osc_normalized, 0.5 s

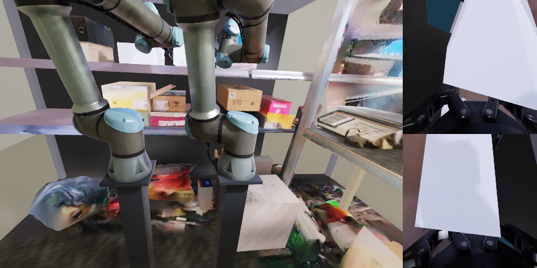R 545 -133 63, 91 24 -34, 35 0 94, 72. L 573 78 65, 81 -30 -50, -53 0 -85, 72. Camera -565 -1 -2, 93 -10 -36, -8 -100 5

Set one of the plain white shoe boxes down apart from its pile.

[0.000, -0.001, -0.022, 0.000, 0.000, 0.000, -0.65, 0.003, 0.000, -0.026, 0.000, 0.000, 0.000, -0.65]
